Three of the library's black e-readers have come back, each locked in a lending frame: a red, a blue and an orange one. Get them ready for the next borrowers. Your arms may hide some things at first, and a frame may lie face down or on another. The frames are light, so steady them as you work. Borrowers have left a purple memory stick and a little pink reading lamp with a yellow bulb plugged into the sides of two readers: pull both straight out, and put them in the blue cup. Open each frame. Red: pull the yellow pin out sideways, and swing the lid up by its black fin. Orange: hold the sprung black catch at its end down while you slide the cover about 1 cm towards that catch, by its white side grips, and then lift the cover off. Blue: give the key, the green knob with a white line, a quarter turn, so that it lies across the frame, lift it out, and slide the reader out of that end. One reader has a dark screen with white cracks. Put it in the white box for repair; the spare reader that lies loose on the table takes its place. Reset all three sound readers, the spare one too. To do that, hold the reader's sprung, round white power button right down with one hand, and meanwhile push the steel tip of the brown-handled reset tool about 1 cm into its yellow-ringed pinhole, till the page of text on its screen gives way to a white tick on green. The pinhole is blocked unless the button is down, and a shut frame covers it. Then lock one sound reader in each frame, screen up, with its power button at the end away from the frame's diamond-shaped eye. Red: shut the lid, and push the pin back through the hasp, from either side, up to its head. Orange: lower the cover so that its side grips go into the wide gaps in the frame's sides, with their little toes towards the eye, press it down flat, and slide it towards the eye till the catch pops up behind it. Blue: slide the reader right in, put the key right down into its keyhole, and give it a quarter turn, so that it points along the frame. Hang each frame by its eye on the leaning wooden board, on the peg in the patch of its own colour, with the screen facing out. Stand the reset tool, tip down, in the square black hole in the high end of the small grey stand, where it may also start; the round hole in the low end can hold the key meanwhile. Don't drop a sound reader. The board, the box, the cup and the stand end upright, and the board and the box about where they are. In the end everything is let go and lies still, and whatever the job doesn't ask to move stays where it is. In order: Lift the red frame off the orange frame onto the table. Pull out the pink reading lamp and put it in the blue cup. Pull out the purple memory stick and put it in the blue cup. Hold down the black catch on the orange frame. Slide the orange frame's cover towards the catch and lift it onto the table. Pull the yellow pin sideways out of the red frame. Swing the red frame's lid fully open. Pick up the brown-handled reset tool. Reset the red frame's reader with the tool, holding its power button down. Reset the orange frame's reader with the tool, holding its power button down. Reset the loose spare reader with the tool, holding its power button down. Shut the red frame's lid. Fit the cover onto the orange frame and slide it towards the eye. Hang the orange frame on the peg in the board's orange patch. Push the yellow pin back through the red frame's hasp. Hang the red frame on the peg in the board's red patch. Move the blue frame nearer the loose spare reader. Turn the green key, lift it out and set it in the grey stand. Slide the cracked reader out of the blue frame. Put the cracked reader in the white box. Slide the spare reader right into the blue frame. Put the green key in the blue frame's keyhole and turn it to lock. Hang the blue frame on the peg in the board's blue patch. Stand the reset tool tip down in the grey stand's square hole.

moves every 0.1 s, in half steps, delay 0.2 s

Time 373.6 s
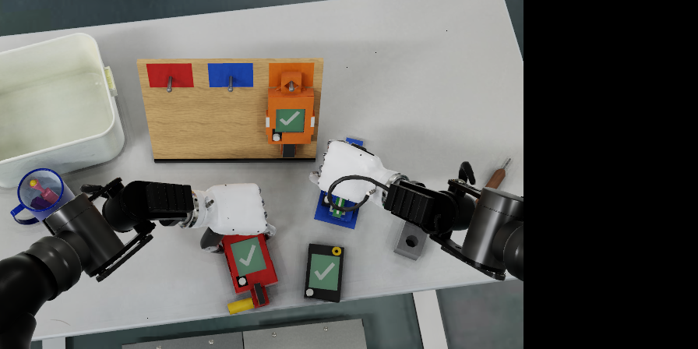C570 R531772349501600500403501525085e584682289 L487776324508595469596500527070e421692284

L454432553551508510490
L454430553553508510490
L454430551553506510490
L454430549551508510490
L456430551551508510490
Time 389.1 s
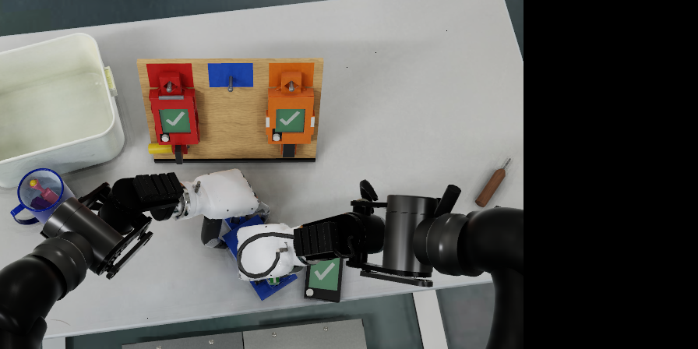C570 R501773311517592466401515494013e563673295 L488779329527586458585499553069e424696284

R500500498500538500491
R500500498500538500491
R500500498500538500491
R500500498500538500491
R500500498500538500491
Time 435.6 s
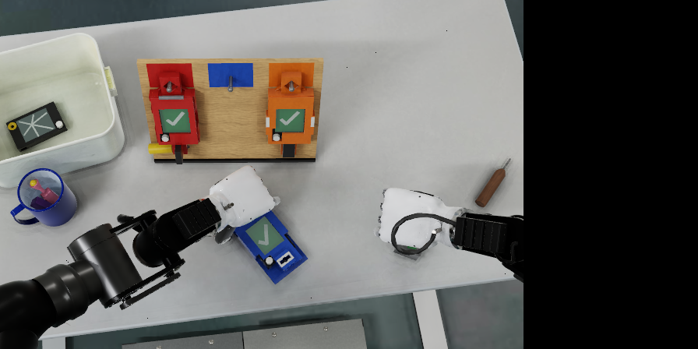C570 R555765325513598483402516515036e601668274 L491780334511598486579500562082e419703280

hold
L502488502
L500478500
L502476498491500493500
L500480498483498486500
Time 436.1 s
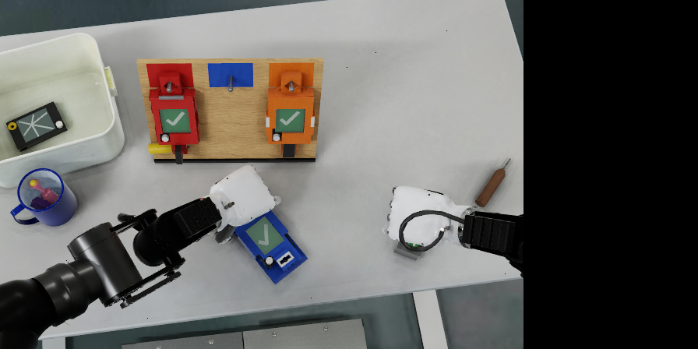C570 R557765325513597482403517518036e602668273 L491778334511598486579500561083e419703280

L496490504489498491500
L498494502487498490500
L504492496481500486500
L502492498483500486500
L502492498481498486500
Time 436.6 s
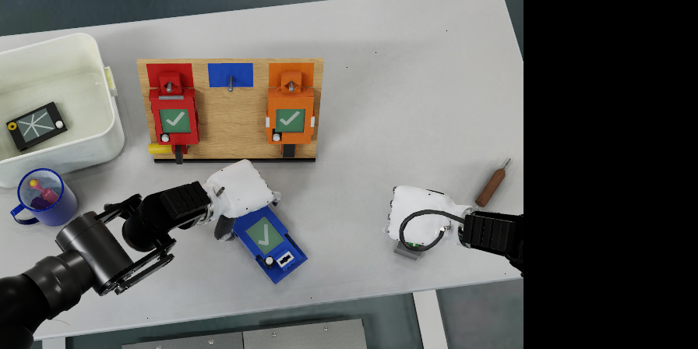C570 R557765325513597482403517518036e602668273 L492775333522594473579500562083e418702280

L504492496480498484500
L502496496481500486500
L500500496491500493500
hold
hold
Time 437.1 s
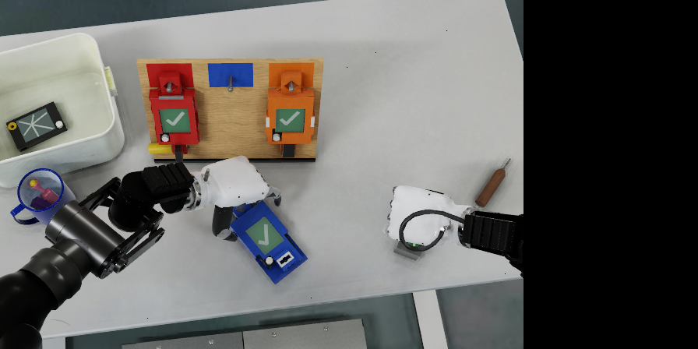C570 R557765325513597482403517518036e602668273 L493772332533585459578499562083e420702280

hold
hold
R500512498 L502512498
R502520498 L502522496
R503524494 L505524494
R503522494 L505520492
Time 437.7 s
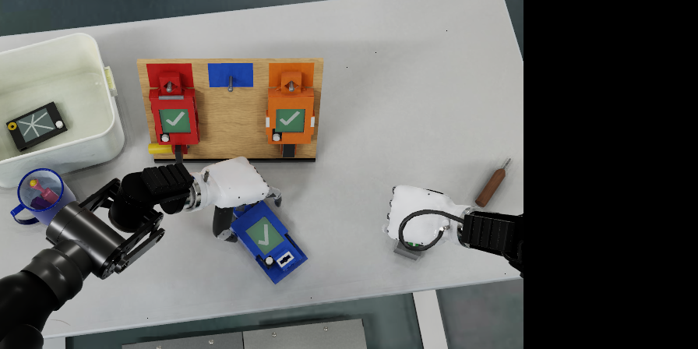C570 R557767326513598483403516518036e602669274 L493774332534585459578499563083e420703280

R503518494 L503516494498502500500
R503516494 L502514496
R502510496 L502508498
R502510496 L502508496
R500512496 L502512496
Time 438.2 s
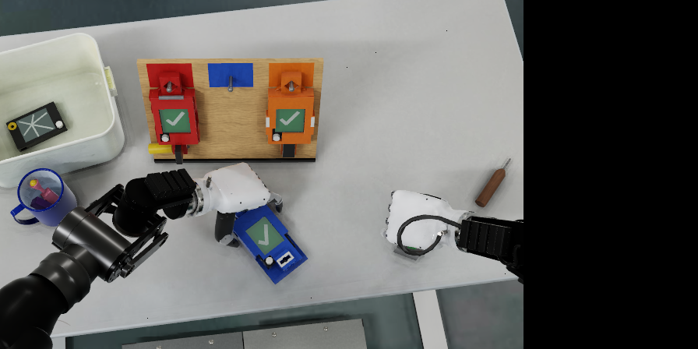C570 R558770325513598483403516518036e601671275 L494777331534584458578500562083e422705280

R500516496 L502514496
R502510496500498500467 L502508496500502500466
R502506496500498500467 L500504498502502500466
R502504496500500500491 L500502500502500500486
R502502496500500500491 L500502500500500500486
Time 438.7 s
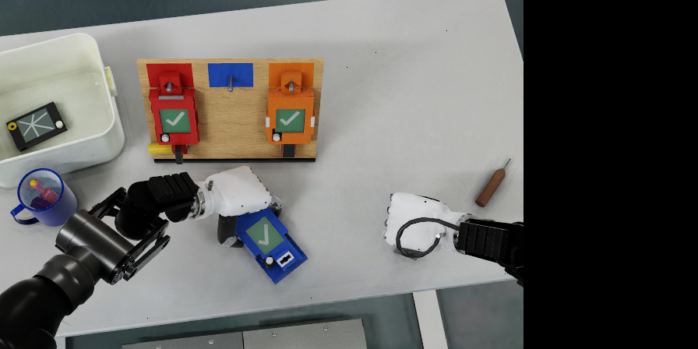C570 R557772325513598483403516518013e600672276 L494779330534584458579499562070e423706280

R502502496500500500491 L498502500500500500486
R502502496
R502502496
R502502498
hold
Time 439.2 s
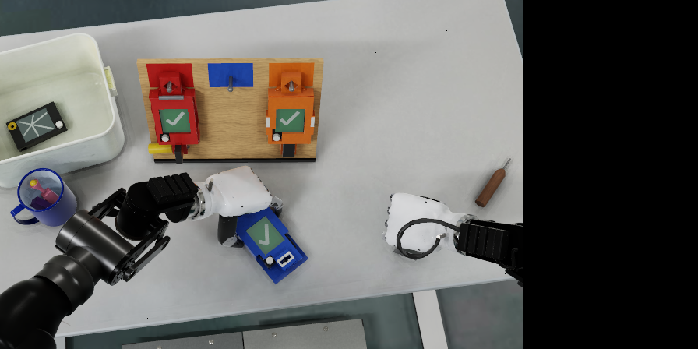C570 R558772325513598483403516518013e601672275 L494779330534584458579499562070e423706279

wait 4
R500486498
R500470498
R500450504
R497440506
R463436504502514500491
R430436500504526500491
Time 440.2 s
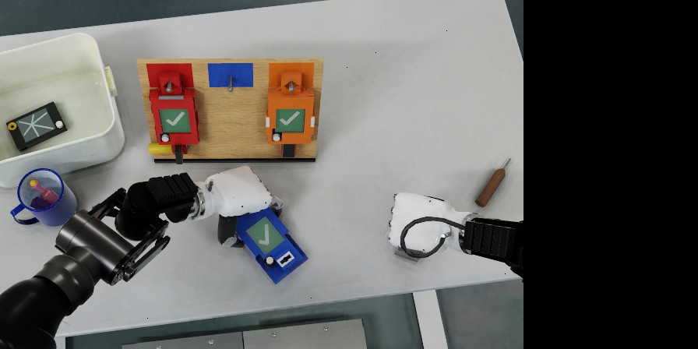C570 R558766323514597482403517517013e602669274 L494779330534584458579499562070e423706279

R404448493504528502491
R397464488502532502491
R379482482502536500491
R366492479502540500491
R372512474498536500491e402552582
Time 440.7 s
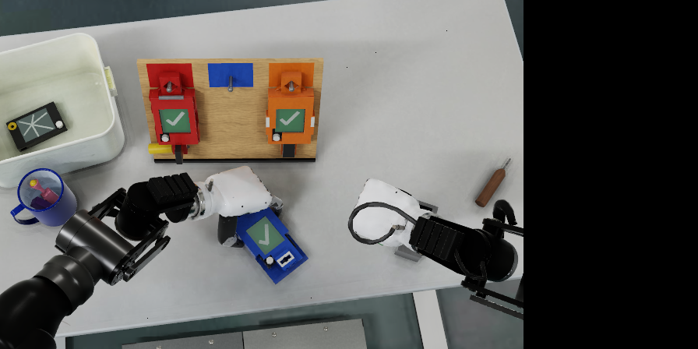C570 R537754322507598480415516550013e592663278 L494779330534584458579499562070e423706279

R382524475498532500491e327470575
R394544476498530500491
R401536503511526495491e236424504
R435516507511508495491
R472502499506494497491
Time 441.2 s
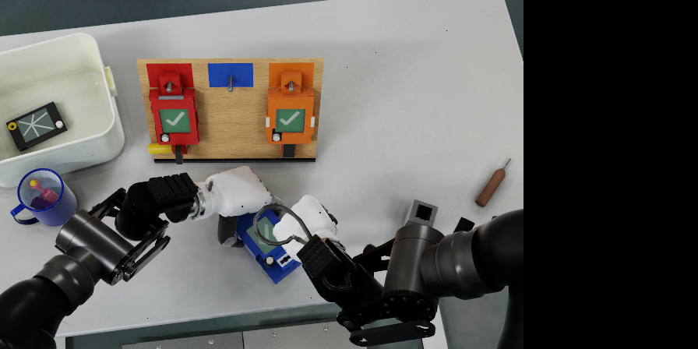C570 R512762316498597475436518575013e561661293 L494779330534584458579499562070e423706279

R496496502
R498496502
R498498502
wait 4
R498504502
R498510502
R500516500
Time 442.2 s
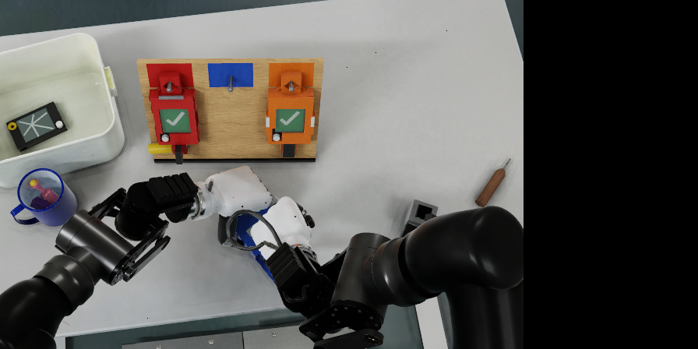C570 R506763316499598479437516576013e543658291 L494779330534584458579499562070e423706279

R500518498e476502495
R500516498e473500493
R498512500
R500510500
R502506498
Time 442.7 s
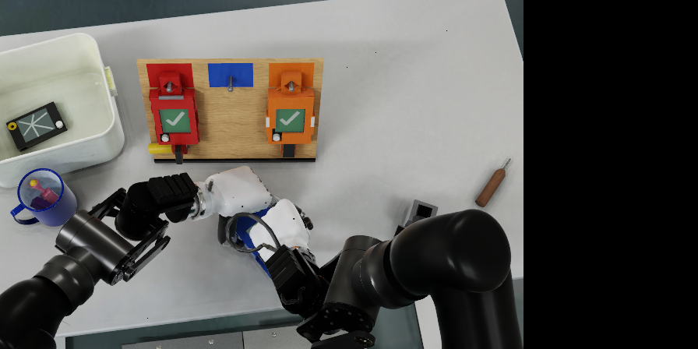C570 R506767317499598479437516576013e540659291 L494779330534584458579499562070e423706279

R502506498
R502506496
R502506496
R502506496
R502506496
R502506496
R502492496
R502478496
R502482498
R500492502
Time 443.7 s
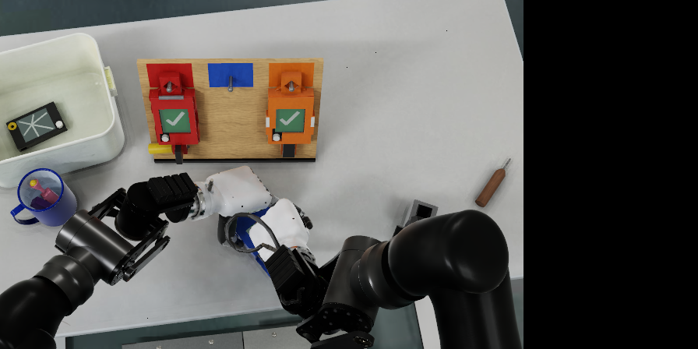C570 R506765316500598479437516576013e540658291 L494779330534584458579499562070e423706279

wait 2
R498502496
R496504496
R496510496
R498514498
R500516498e482506498
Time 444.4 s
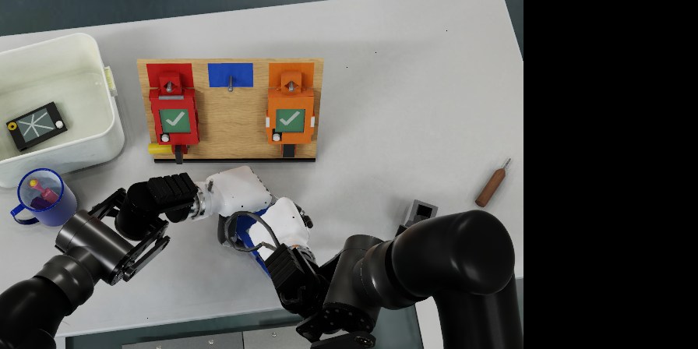C570 R505765316499598479437516576013e540657290 L494779330534584458579499562070e423706279

R500516498e480506496
R498510500
R500506496
R502506496
R502506496
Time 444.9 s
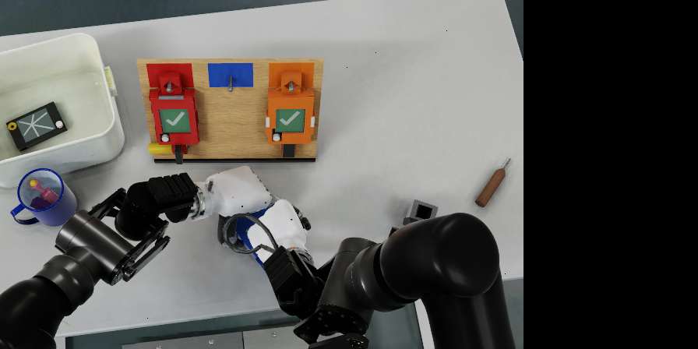C570 R505767317499598479437515576013e537658290 L494779330534584458579499562070e423706279

R502506496
R502506496
R502506496
R502506496
R502492496
R502478496
R502482498
R500492502
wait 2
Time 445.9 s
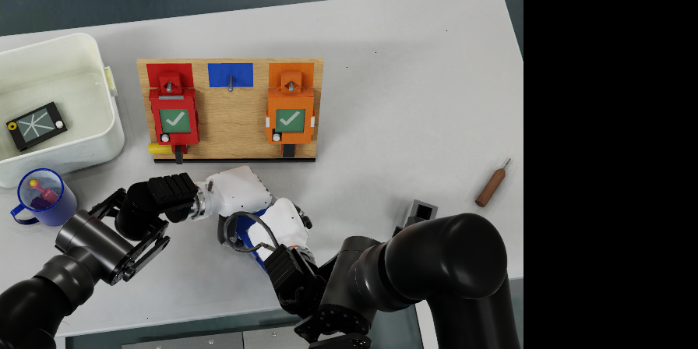C570 R505764316499598479437516576013e538656289 L494779330534584458579499562070e423706279

R504502502
R507504507
R509504507
R506508503
R502512500
R500516500
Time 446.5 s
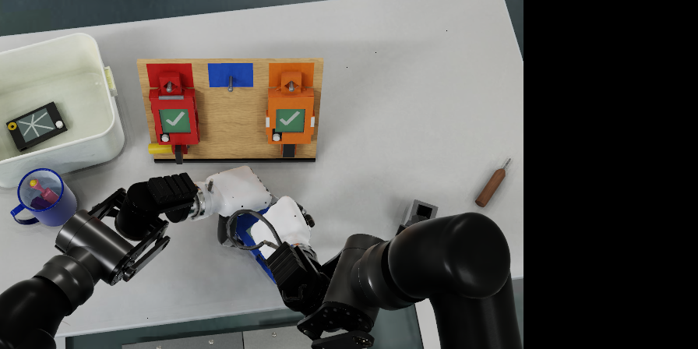C570 R506765317499598478437516576013e539656290 L494779330534584458579499562070e423706279

R500518500
R502512500
R502506498
R502504498
R502504498
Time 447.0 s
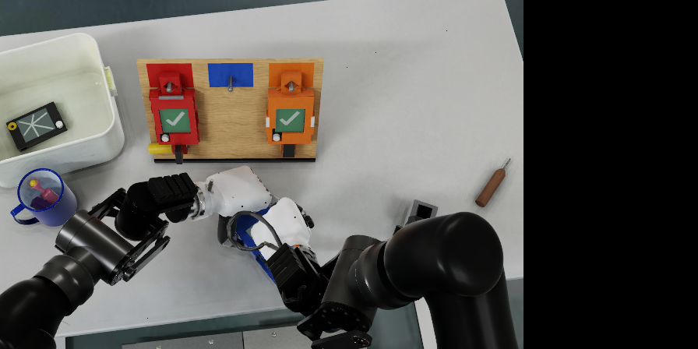C570 R506767317499598479437516576013e538659290 L494779330534584458579499562070e423706279

R502504498
R502502498
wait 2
R502510498
R502516498
R500518498
R500516498
R500516498
R500516500
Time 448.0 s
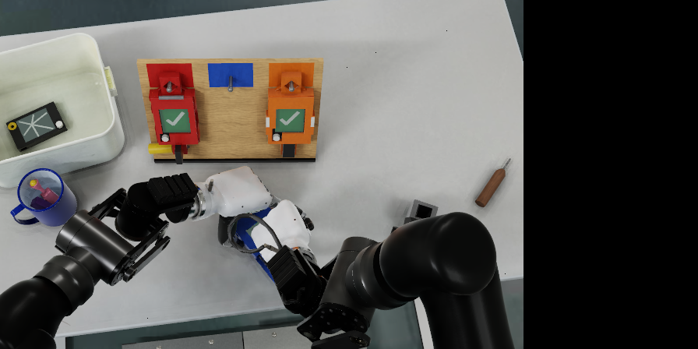C570 R506770317499598479437516576013e537661291 L494779330534584458579499562070e423707279

R500514500
R500506500
hold
hold
hold
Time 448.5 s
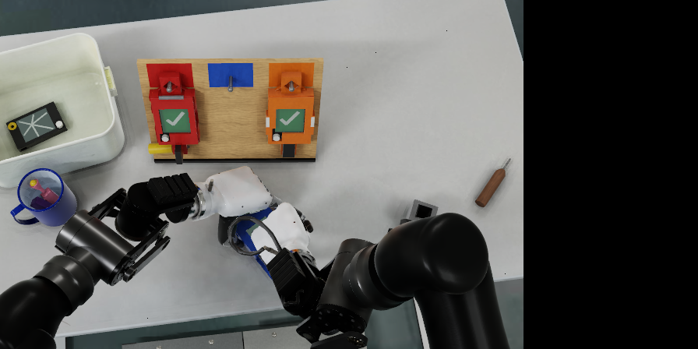C570 R506773317499598479437516576013e537663292 L494779330534584458579499562070e423707279

R500502500
R500504500
R500502498
R500502498
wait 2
R500502500498484502492
R500502500498468500492
R502502500498464500492
R502502498500464500492
R502502498500464500492e537504510
R502502500498464500492e547506511
R502502500496466502492
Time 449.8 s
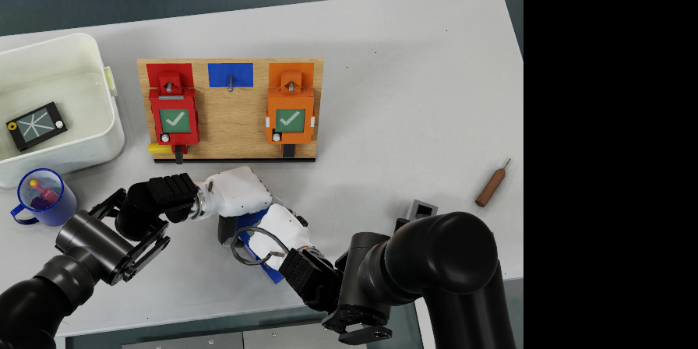C570 R506773318506598480417516554013e539662292 L494779330534584458579499562070e423707279

R502502500498464500492
R502502500500464500492
R502502500500464500492e538510506
R502502500500464500492e543512509
R502502502498466502492
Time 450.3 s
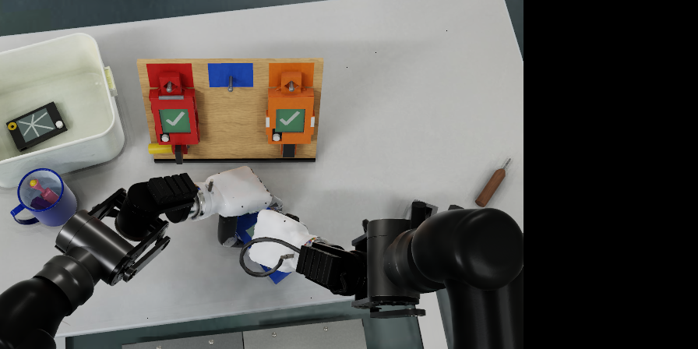C570 R506773318513598483404517522013e546662293 L494779330534584458579499562070e423707279

R502502502498466500492
R502502502500464500492
R502502502500464500492e528516505
R502502502500464500492e532520506
R502502502500466502492
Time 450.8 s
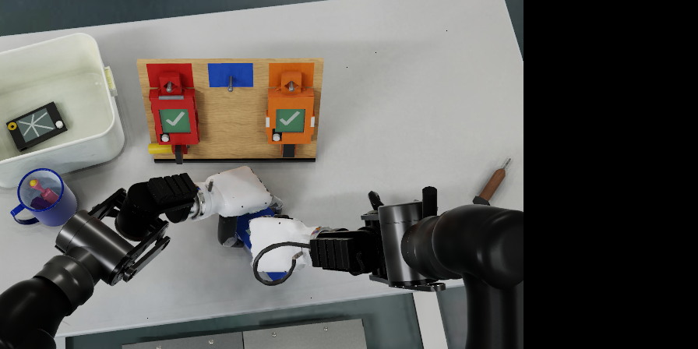C570 R506773318518598487402517488013e551664294 L494779330534584458579499562070e423707279

R502502502500464500492
R502502502500464500492
R500502502500464500492e524530505
R500502502500464498492e530534505
R502502502500466500492
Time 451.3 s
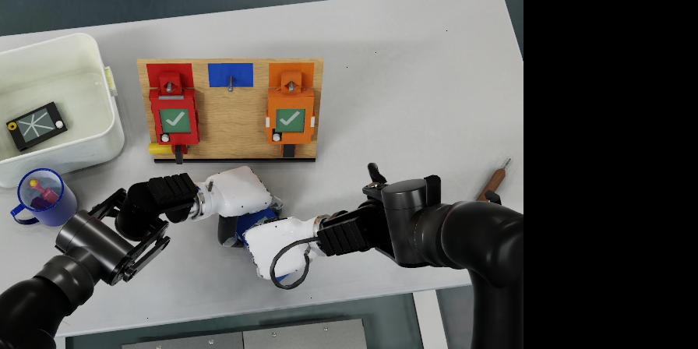C570 R505773318521598494412516455013e555668295 L494779330534584458579499562070e423707279

R502502502500480502492
R500502504
hold
hold
hold
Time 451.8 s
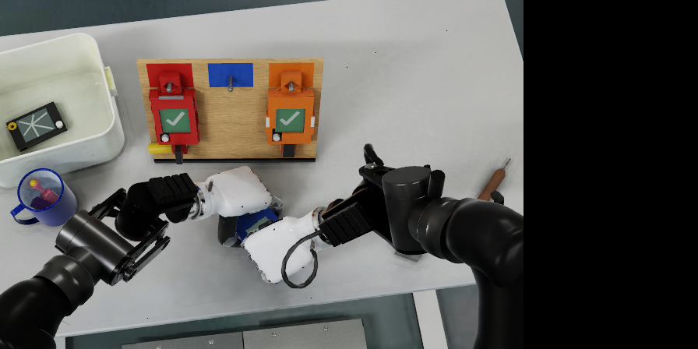C570 R505773318521598498422516439013e557673296 L494779330534584458579499562070e423707279

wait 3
R502502502502500500526
R502502502502500500526
R502502502500500498516
R500498504
R498498504
R498498502
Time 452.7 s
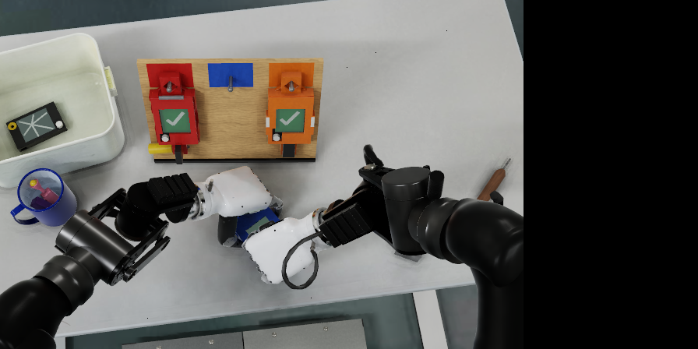C570 R506774318522597498422516439029e557673296 L494779330534584458579499562070e423707279

R498498502
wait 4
R498484502
R496470502
R498462502502502502500
R504462502e533482494
R544462519500520502500e568480488
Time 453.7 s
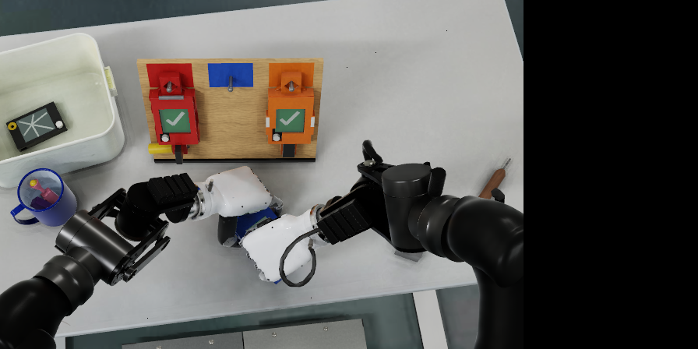C570 R505769318522598498422516439029e560670295 L494779330534584458579499562070e423707279

R585464532499538506500
R605468536499544506500
R609470536499544506500
R612480539501546506500
R618486539501548506500e590504454
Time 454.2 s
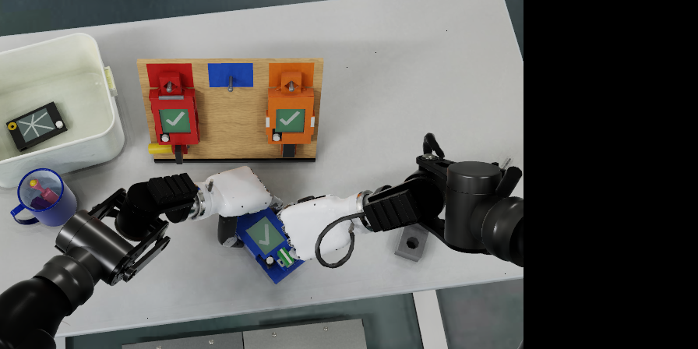C570 R521761324518598493410513459029e575665291 L494779330534584458579499562070e423707279

R621494538499550506500e586514451
R623500536499550506500
R621504536499550506505
R621506538499550506505
R619516536499548506500
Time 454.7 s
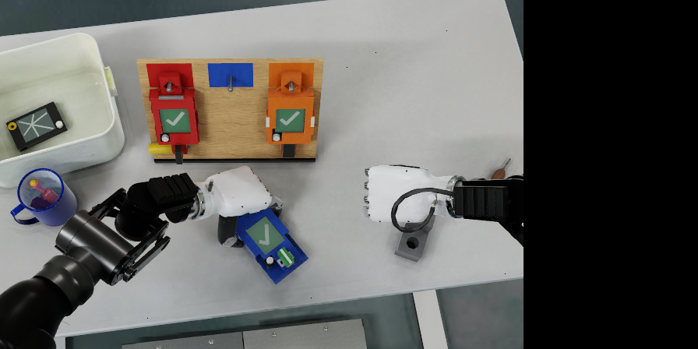C570 R553758335507599488400507505030e594666280 L494779330534584458579499562070e423707279

R617524531500546504500
R612540527498542504500e524544485
R606550528498540504500e517556492
R606566522498542504500
R600572521498540504500
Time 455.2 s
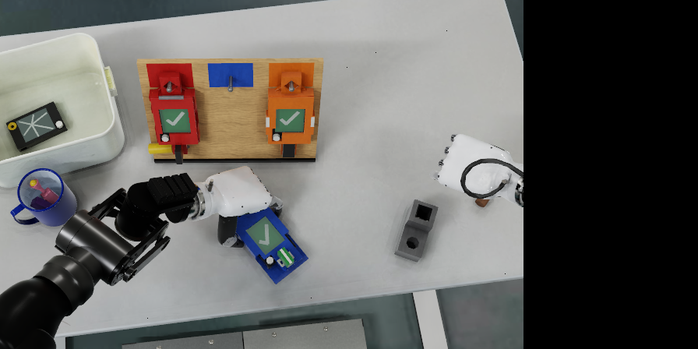C570 R581764345496599488410502544031e601673276 L494779330534584458579499562070e423707279

R558548506498522502500
R517522494
R498504498
hold
hold
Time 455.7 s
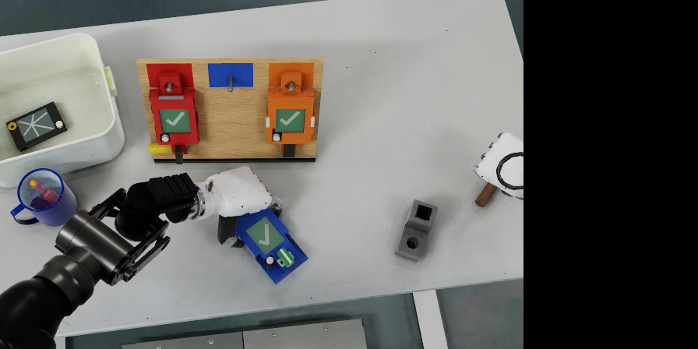C570 R593772348492599488420501559031e601683276 L494779330534584458579499562070e422706280

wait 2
R500512498 L500480502502502502490
R498522496 L498460502504502502490
R498528496 L496442518521510508490
R498528498 L490436531537518514490
R498522496 L490432539544522517490
R498516496 L487430541548524518490
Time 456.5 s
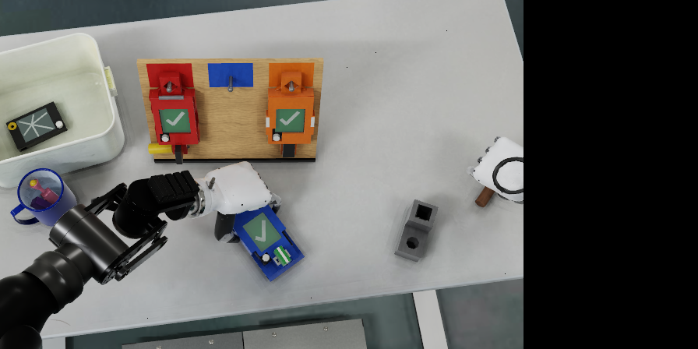C570 R593776347492599489419501559031e600685277 L493773331526590465582499558070e419702280

R500510500e503518494 L489428541550524520490
R500510500e503518492 L490430539548524520490
R506508497 L490430537548524520490
R506506497 L490430539548524520490
R500502498498500500467 L490430539548524518490
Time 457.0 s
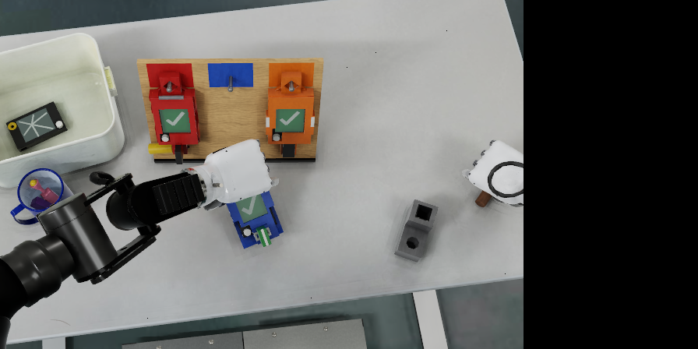C570 R592780347492599489419500559031e600689276 L488759341504600504593495537070e414689282

R500502498498500500467 L490430539548524518490
R500500500500500500487 L490436539544522519490e504436502
R500500500500500500487 L491440541542520517490e511436505
R500500500500500500487 L502454555529514509490
L505486559514506504490
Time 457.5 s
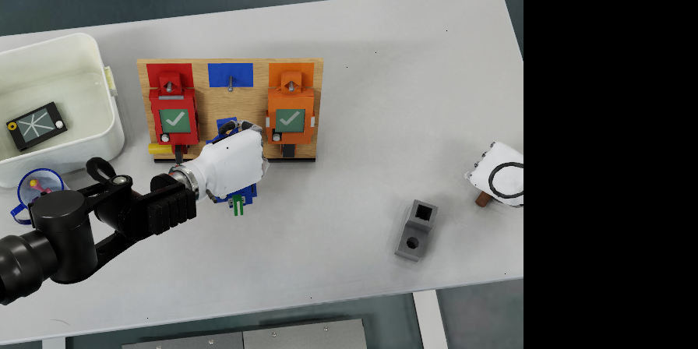C570 R593780347492599488419501559017e600689276 L483745352490587548599504514070e413678282

Re505508492 L504500535
Re505508492 L509500507e515492506
R504502496 L508496499e510488503
L510486503
L508490503
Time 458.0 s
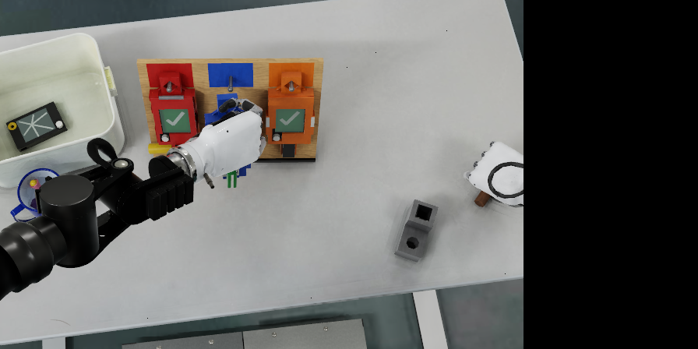C570 R593780347492599488419500559017e600690276 L482745359489584553599506512070e416676284

L506492501
L502496500
L502496500
hold
hold
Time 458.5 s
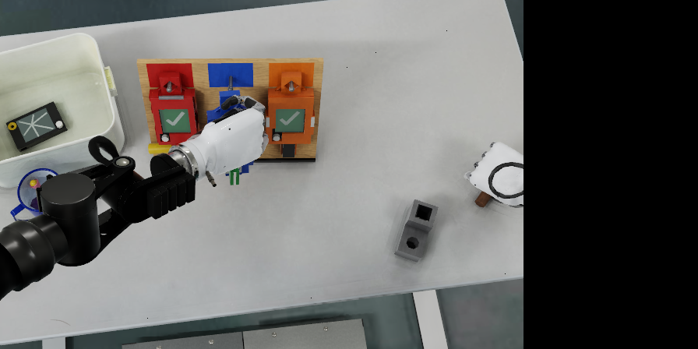C570 R593780347492599488419501559017e600690275 L483743360489584554599505511070e417675284

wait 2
L502500504
L501502510
L501502512
L501504510e523484507
L501506510e527480507
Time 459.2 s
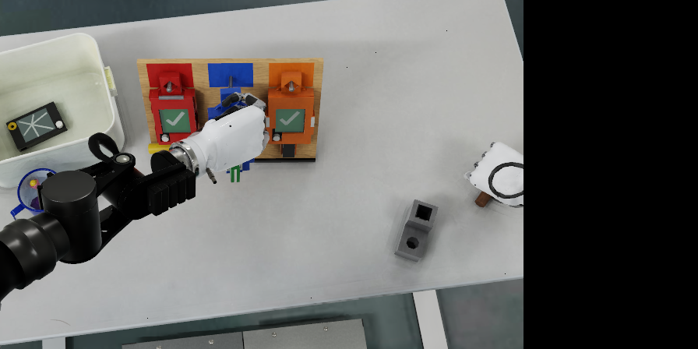C570 R593780347492599488419501559017e601690275 L483743361490584554599505511070e418675284

L508490517
L504496515
L501504512
L499506510e522492504
L499506510e524490505
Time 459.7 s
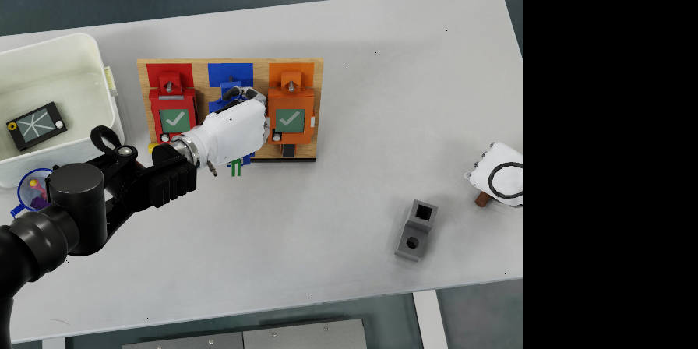C570 R593780347492599488419501559017e601690275 L484744363490584554599505511070e422673285

L505498513
L503500512
L501506510
L499506510
L501506510
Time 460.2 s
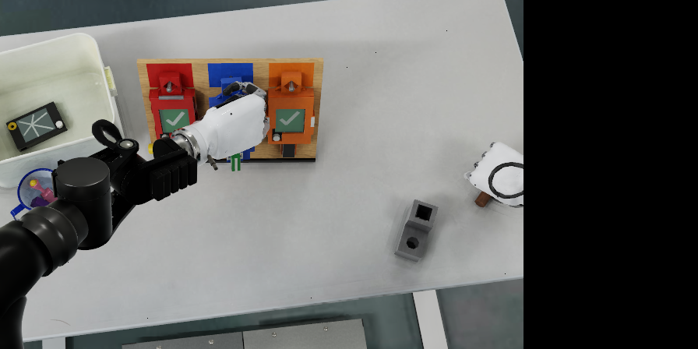C570 R593780347492599488419501559017e601690275 L484745366490584554599505511070e426673286

L501506510
L501506510e516504504
L501506510e516504502
L503498508
hold
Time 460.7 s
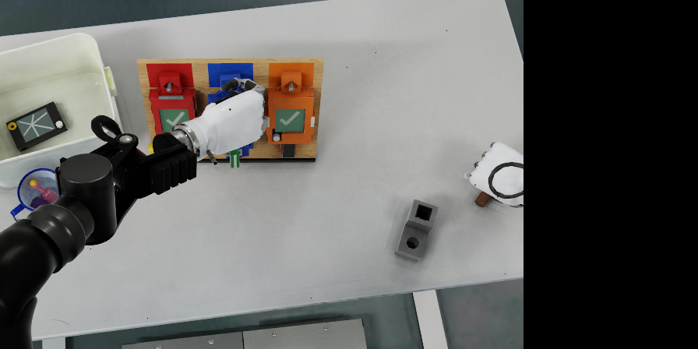C570 R593780347492599488419501559017e601690275 L483746368489584553599505511070e428675287

hold
hold
L500504500
L500506498
L500504498500500498516
L498502500500500498516
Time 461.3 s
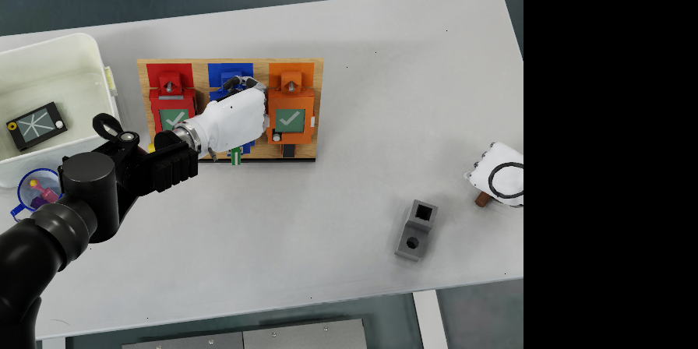C570 R593780347492599488419501559017e601690275 L484746369490584554599505511070e429675287

L498502500500500500508
hold
hold
hold
hold
